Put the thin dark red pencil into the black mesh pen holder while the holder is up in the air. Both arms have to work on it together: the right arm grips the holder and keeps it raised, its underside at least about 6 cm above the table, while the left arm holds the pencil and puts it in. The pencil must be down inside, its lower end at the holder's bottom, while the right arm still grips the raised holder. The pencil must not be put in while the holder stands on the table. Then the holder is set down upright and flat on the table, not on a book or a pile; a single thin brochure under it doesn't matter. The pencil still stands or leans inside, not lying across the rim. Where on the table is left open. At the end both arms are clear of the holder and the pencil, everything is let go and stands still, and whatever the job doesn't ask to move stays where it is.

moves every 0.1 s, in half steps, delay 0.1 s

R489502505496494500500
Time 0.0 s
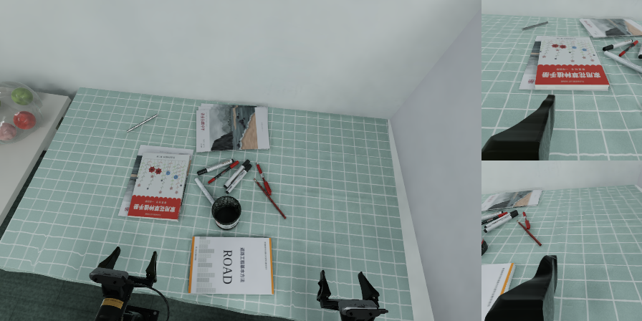C562 R573706276499530595600509499100 L432711290512535593599497488100

R479506510490488499500
R460508521484476498500
R445502529483468496500
R432500536483464494500
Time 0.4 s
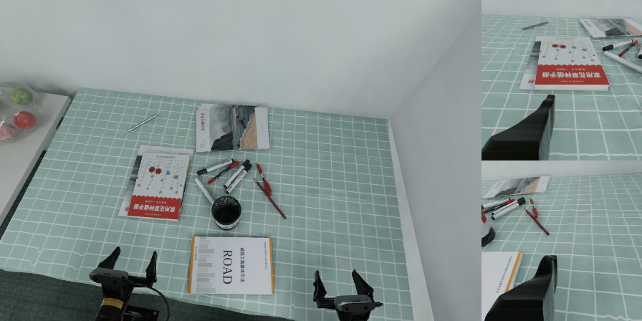C562 R569709277490539592599509507100 L432711290512535593599497488100

R426500541485462492500
R422502543489466491500
R421502545493468491500
R432500540497474492500
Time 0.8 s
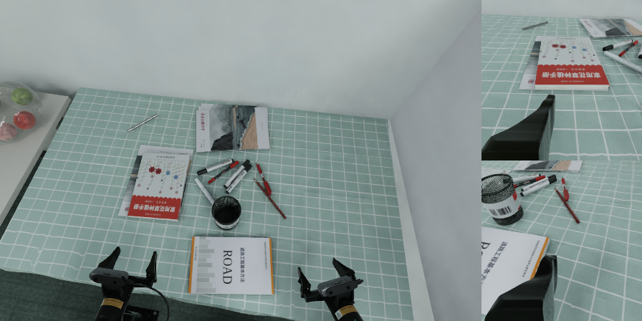C562 R557711283472550582596507528100 L432711290512535593599497488100

R432500540499476494500
R428502543502478496500
R424504543502478496500
R421504545506478497500
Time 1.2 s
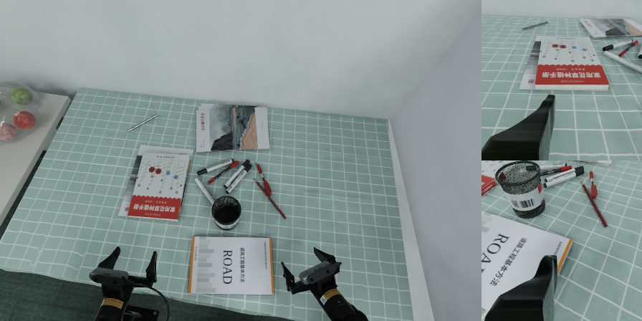C562 R545713288463555575591505541100 L432711290512535593599497488100

R419504546508480499500
R419504546510480501500
R419504546510482503500
R417504546513482505500
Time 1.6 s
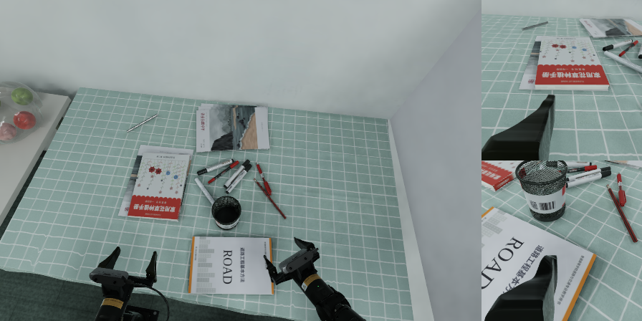C562 R533717295456556570586503551100 L432711290512535593599497488100

R418504544515484506500
R418506544517484508500
R422506543517486508500
R428504541515488510500
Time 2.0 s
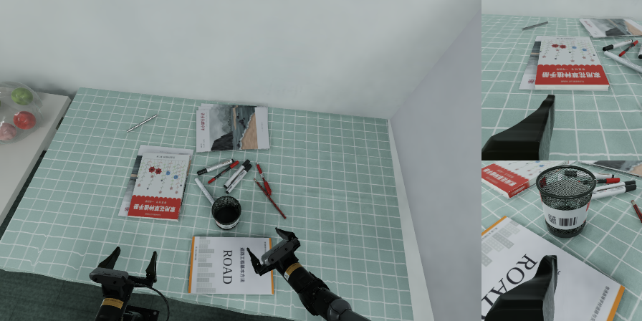C562 R520720301449551569581501559100 L432711290512535593599497488100

R443500531513490509500
R453498526513492509500
R460498523513494509500
R464498520511494509500
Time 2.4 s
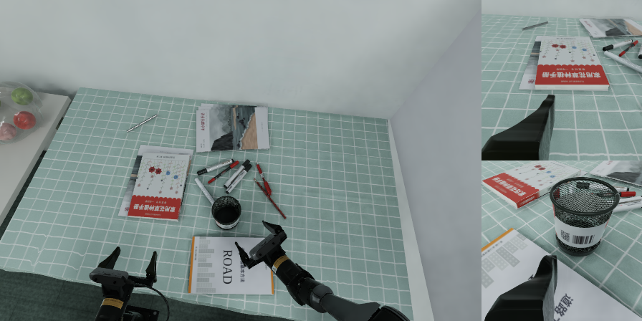C562 R512721306444546569578501562100 L432711290512535593599497488100

R470498518511496507500
R474498515509496507500
R475496513509496505500
R478496515507496505500
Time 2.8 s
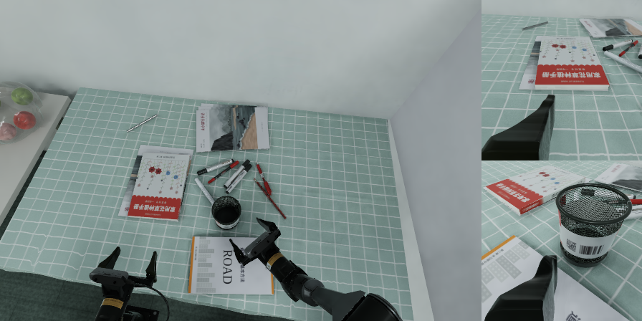C562 R508723309442542570577500564100 L432711290512535593599497488100

R477496513507496505500
R479496510507496505500
R485496508507498505500
R489494505504498504500
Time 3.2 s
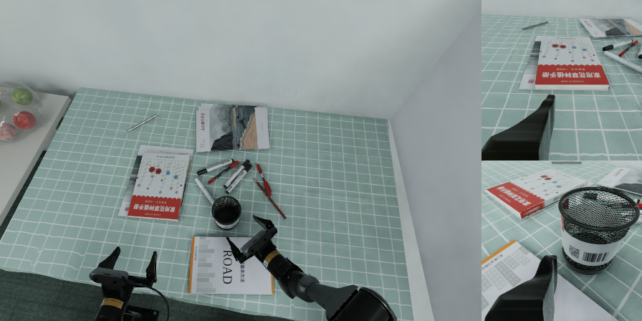C562 R505723311441540570576500565100 L432711290512535593599497488100

R492494503
R492494503
R494494503
R494494503
R494496501
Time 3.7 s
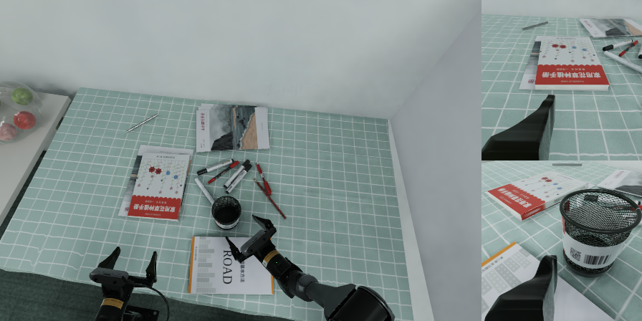C562 R505723311440539570576500565100 L432711290512535593599497488100

R496496500
hold
hold
hold
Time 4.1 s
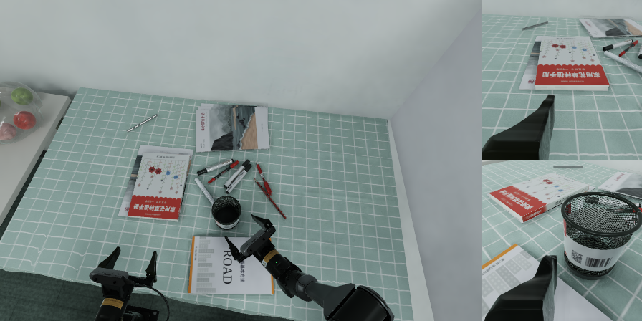C562 R504722311440538570576500565100 L432711290512535593599497488100

hold
R489506513
R477510527
R464516540
R459520547
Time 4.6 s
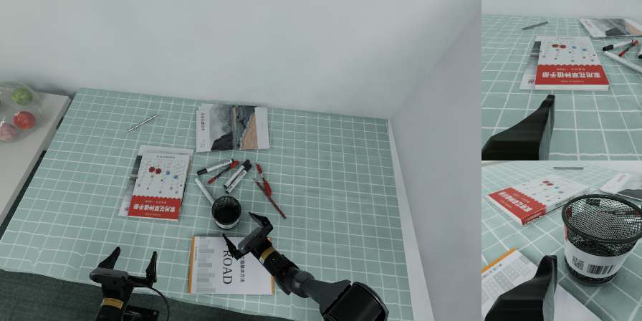C562 R501723315439536571576500565100 L432711290512535593599497488100

R457526547
R459530547498500498500
R468526536 L506500501492504503500
R477522527 L513502505487510506500
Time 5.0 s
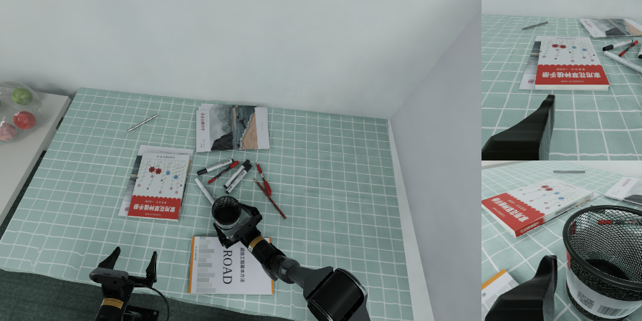C562 R493726323439535571576500565100 L432711290512536592599498488100

R487516514 L523500509477518513500
R496512504 L534498512472526515500
R502510498496500496472 L540496515472530519495
R502510498496500496472 L542498515473532523495
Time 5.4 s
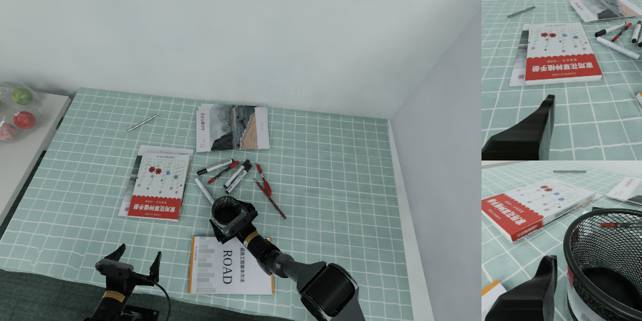C562 R491727325439535571576500565088 L437712291520550584597501476098

R502510498496500496484 L544500517475534525495
R502510498496500496485 L546502517475536525500
R504510498498500496485 L548502519477536525500
R504508498 L550502518479538527500
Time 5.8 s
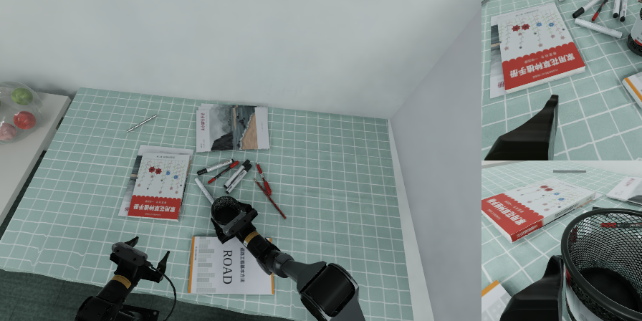C562 R491727325439535571576500565088 L443712294527564572591509459093

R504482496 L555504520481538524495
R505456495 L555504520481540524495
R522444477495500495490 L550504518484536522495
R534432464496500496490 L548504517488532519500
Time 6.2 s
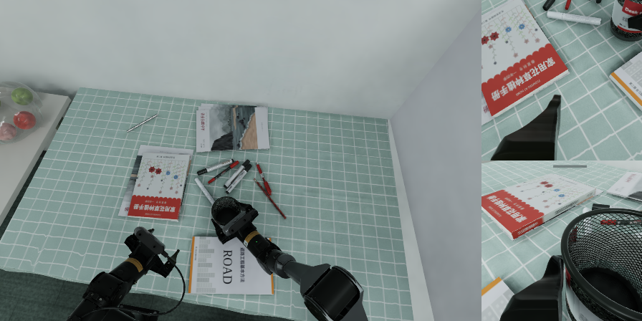C562 R492725324440540569576501565088 L453712298531576557576516437088

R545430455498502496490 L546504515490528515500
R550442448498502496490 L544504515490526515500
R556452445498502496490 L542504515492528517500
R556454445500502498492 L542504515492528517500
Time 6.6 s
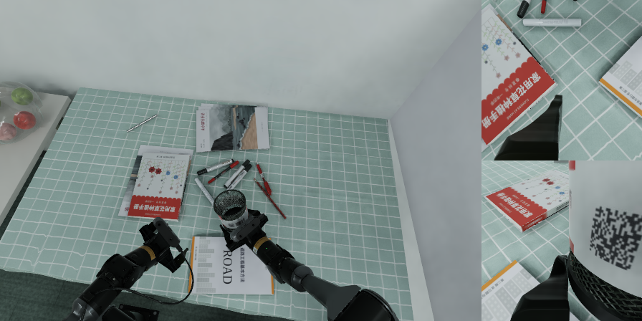C562 R499717316441545567576500566077 L459713300532582548566517427087

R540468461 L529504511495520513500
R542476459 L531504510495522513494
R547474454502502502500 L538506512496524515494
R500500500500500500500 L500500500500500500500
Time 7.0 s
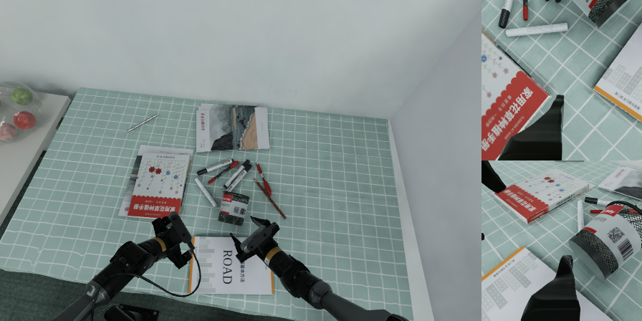C562 R507712307442547567576500566072 L465714302531586541555519419083

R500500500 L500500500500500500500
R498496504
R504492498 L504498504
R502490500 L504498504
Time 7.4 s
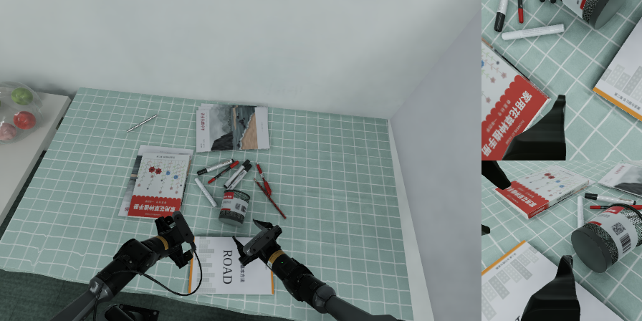C562 R508713306442548566575500566072 L465715302531586540553519417081

R502490500 L504498504
R502490500 L504498504
R501488506496506504528 L504498504
R499488512486510504528 L504498502
R499490522474516505514
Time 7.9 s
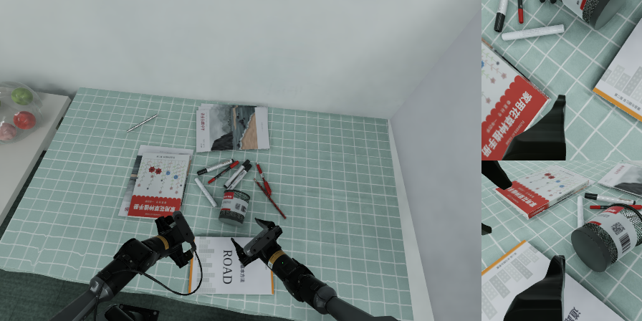C562 R508713306443549566576501565092 L465715302531586540553519417081

R497488530465522508500
R500488534461526509500
R502492536459526507500
R500500536456526505500
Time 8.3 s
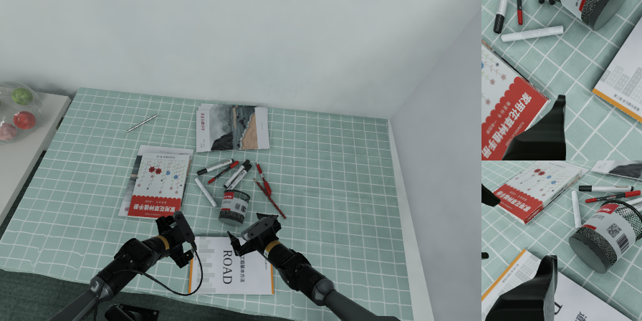C562 R507710311449561561583516554099 L465715302531586540553519417081

R500504536456528505500
R502506536456528505500
R502506536456526503500
R502506536458524501500
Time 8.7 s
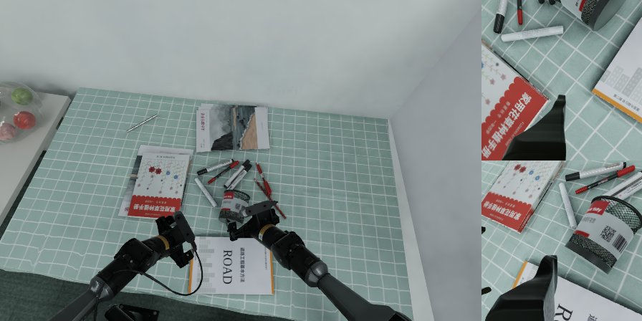C562 R506710317456573552589528535099 L465715302531586540553519417081

R500506534456526503500
R500508534454526505500
R500510534454526505500
R498512532454524505500
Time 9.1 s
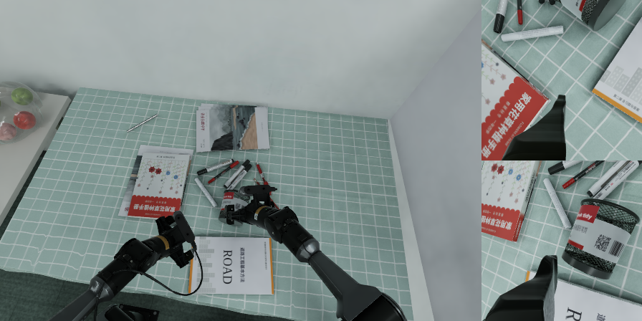C562 R506711322461583540592535518099 L465715302531586540553519417081

R497512530454524503500
R500510520468516502500
R502510518472514501500
R500510518474512503500
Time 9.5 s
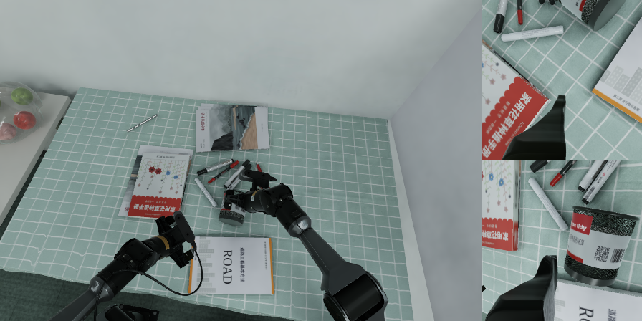C562 R505712326464590526593537499099 L465715302531586540553519417081

R498508518474514503500
R500506514478512503500
R499508512480510502500
R500508514480508502500
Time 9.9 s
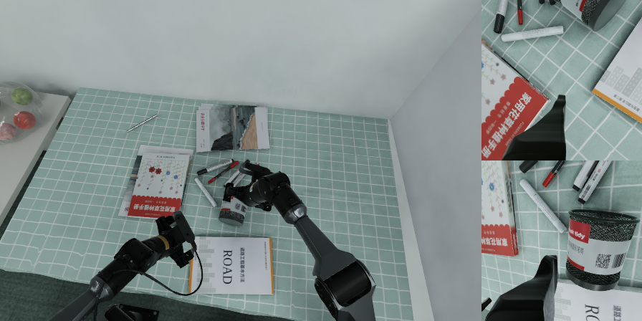C562 R505713329466592517593536489099 L466715302531586540553519417081

R500508514478508503500
R499508512480508502500
R501506506486506502500
R500502504492504503500
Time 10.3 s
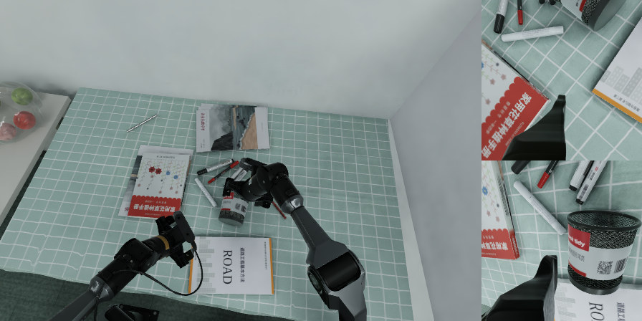C562 R505715331466594508592535481099 L466715302531586540553519417081

hold
hold
hold
hold
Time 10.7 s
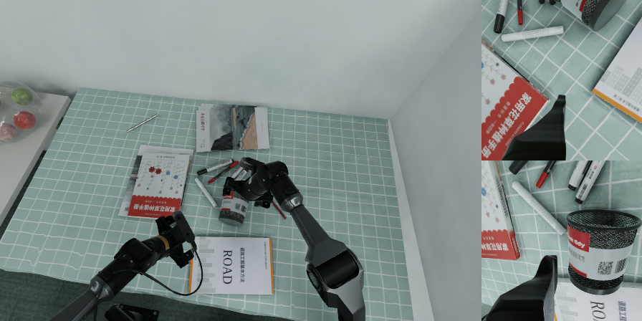C562 R505715331466594508592535481099 L466715302531586540553519417081

hold
hold
hold
hold
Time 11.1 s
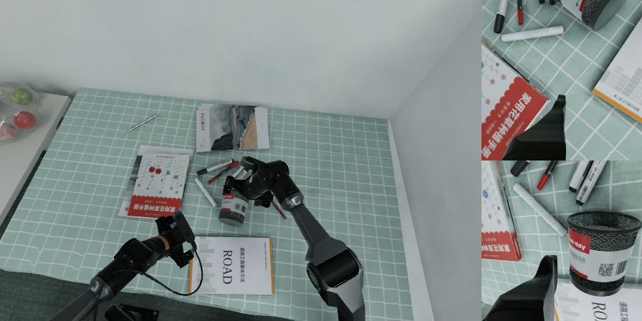C562 R505715332465593508591536480099 L466715302531586540553519417081

hold
R498520496496500500500
R495540493492498503500
R489558491488496503500
R485562494488496503500
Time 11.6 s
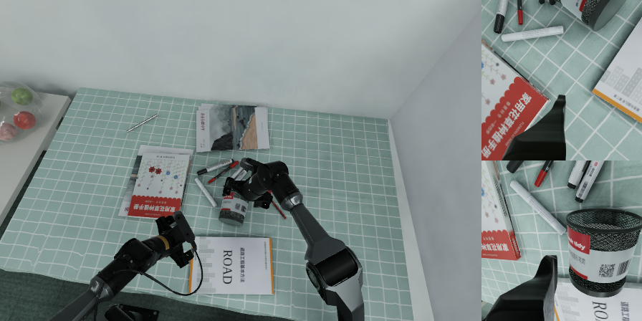C562 R504719330464593503591536478099 L466715302531586540553519417081

R486548498492496503500
R486538502496496504500
R484532502498496504500
R484528504498498504500
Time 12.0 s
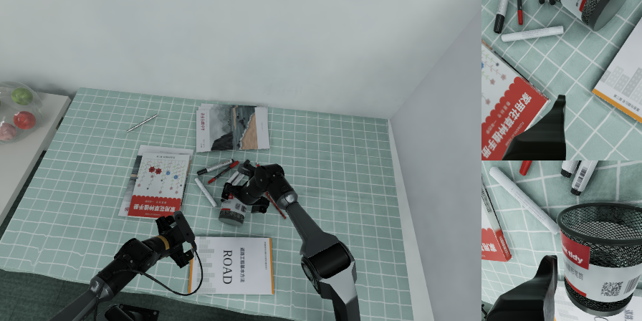C562 R502727329463593497591536478099 L466715302531586540553519417081

R486524504
R486516504500498502500
R487512506
R484512504502496504500
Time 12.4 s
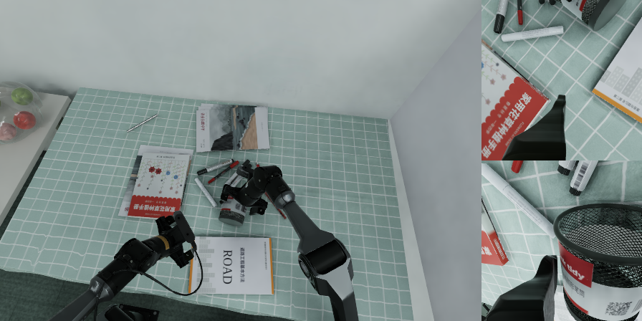C562 R501730329462592494590535476099 L466715302531586540553519417081

R484514502500496504500
R484516502
R486510502
R488504503
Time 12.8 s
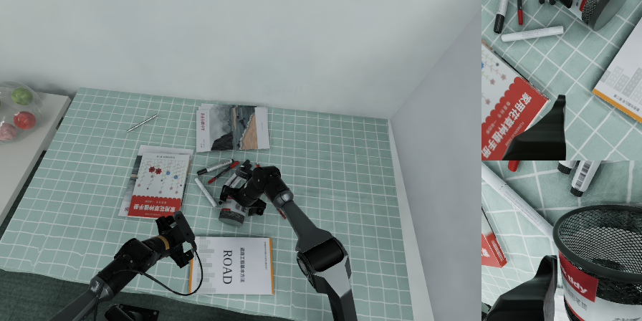C562 R501732329461592492590536476099 L466715302531586540553519417081

R490500503504498502473
R490500503504498502473
R490502501504496502484
R490500501504496502484
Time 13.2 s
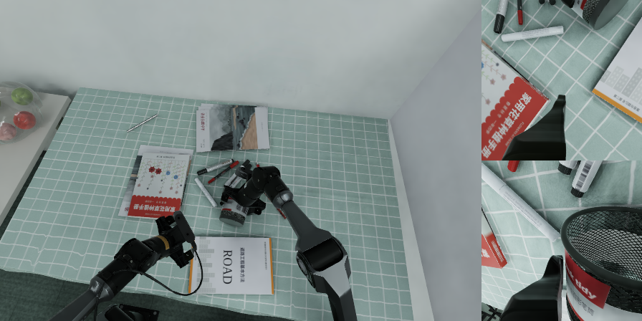C562 R500733329461592492590536476089 L466715302531586540553519417081

R492500503504498502484
R495500505
R496500502
hold
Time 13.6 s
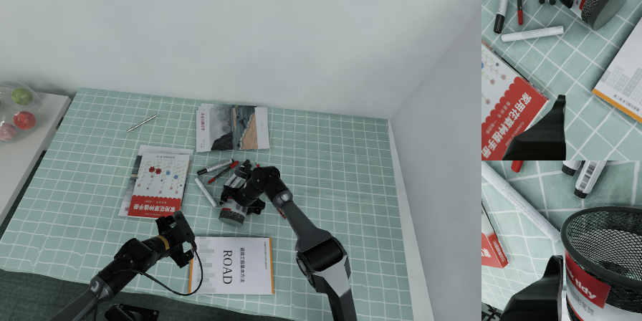C562 R500733330461592494590537477089 L466715302531586540553519417081

hold
hold
hold
R502492500504498500490
R502484500510498499490
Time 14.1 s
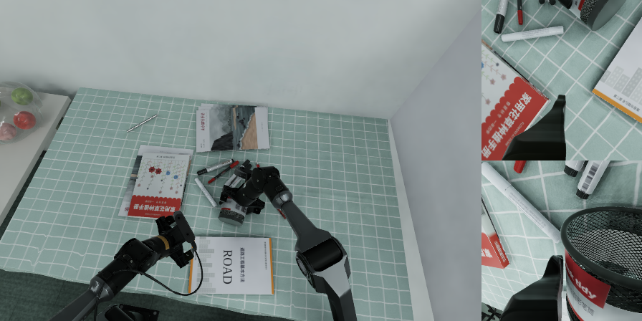C562 R499733330460592494590537478089 L466715302531586540553519417081

R507464495524496499490
R511448493536494498490
R518432486544490499490
R522422481550488498490
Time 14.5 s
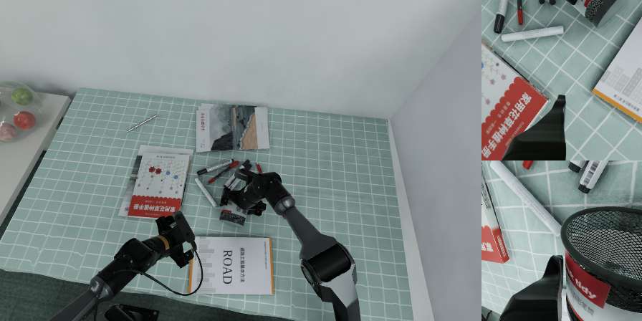C562 R500729328461592504591539484089 L466715302531586540553519417081

R529424470552486496490
R534428464552486496490
R539434455552484496490
R541438453552484496490
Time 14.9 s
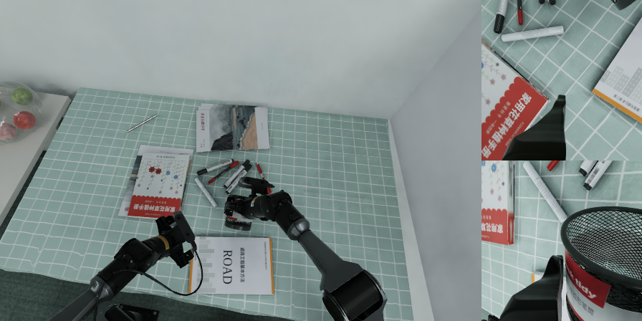C562 R505718322461588526592540502089 L466715302531586540553519417081

R527456471536488498490
R529458468536488498490
R533456458538486498490
R528464467532488498490
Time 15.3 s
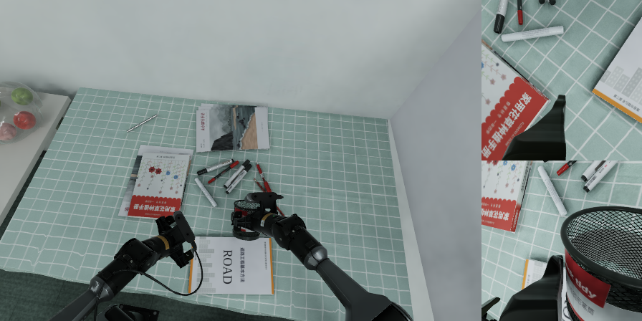C562 R510711314459582541591537518089 L466715302531586540553519417081

R530462462534488500490 L511500505498508504500
R535460454540486499490 L523500509499516508500
R528466463534488500490 L521500508499516508500
R528466461536488500490 L533504510498524514494
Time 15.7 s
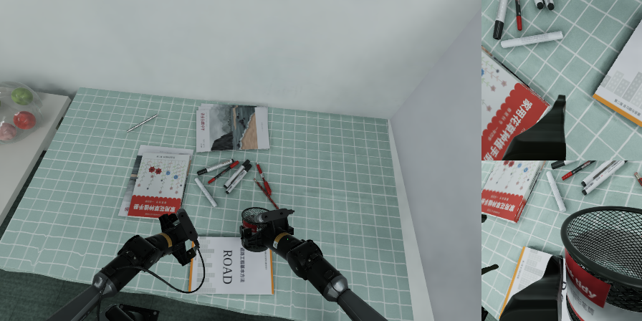C562 R517706305456572553589531532089 L469714304532587539549520415081

R533464454540486501490 L548506515496534519494
R526470465532490502490 L538506512496528517500
R528470461535490504490 L544508513496532519500
R533468452541488503490 L554510516496536521500
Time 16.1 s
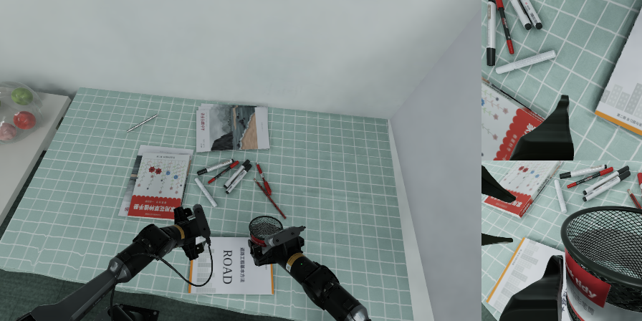C562 R521704299452563561587524543089 L475715307531589534535523409076

R537468441547486505490 L567512522499544522493
R539470437551486506490 L571512526499546524493
R524476461537490504490 L546510515498532518500
R522476465537494504490 L546512513500532516500
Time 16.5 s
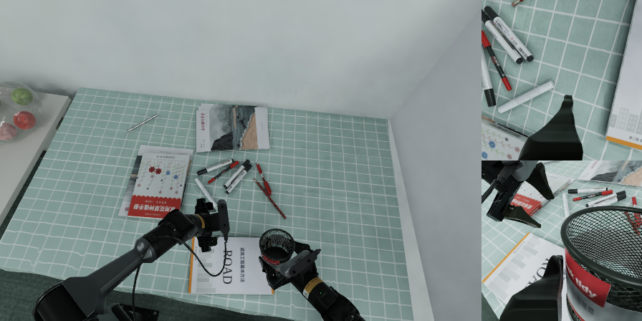C562 R529701288445545570582513557089 L488716313528592527510525404069

R526474461539494508490 L552514516500536518500
R522478467533496506490 L544512513500530516500
R519482474529496505490 L548514515500532516492
R518482478527496505490 L555516520502536516492
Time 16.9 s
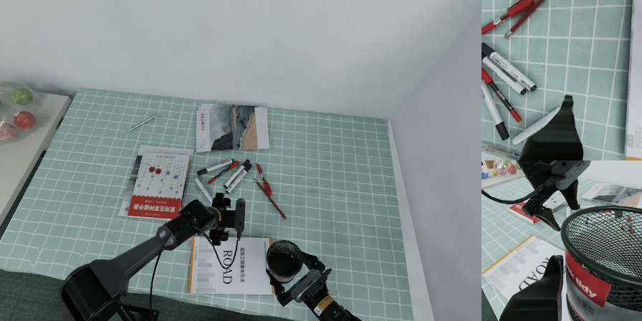C562 R532699282441533574579506561089 L496718316526594524494526404067

R514484482523498505490 L546514515502532514500
R507486491515498504490 L550516516502534514495
R502484498508500503490 L557518520502536516500
R500488502 L546514515504530514500
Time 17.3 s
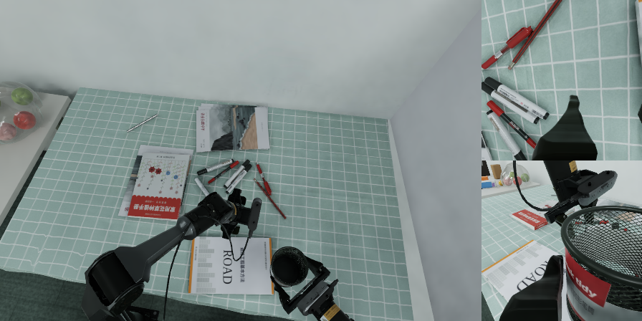C562 R534698279439524575578500563089 L506720320524595521476527407058

R498488502 L548518515504534516495
R498488502 L555520520504536516495
R498488502 L546516515504532514500
R500488502 L548520515506534513495
